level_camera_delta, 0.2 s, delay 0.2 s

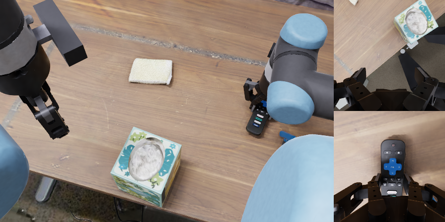R 244 728 397, 0 100 -1, 88 0 -47, 38. L -188 448 245, 0 100 2, 55 2 -84, 85. Camera 759, 0 88 48, 100 0 0

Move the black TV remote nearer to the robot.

R500471502501500500462 L500500500
